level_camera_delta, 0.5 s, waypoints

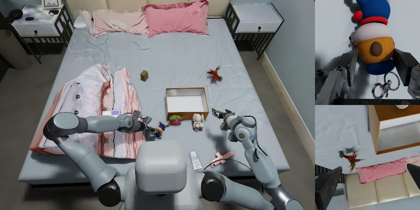R 372 942 550, -11 59 80, -98 -18 0, 90. L -22 1122 476, 64 76 10, 71 -54 -45, 46. Camera 1153, -1 85 53, 100 2 0

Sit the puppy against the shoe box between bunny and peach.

R500500500500500500501 L500485500500500500454
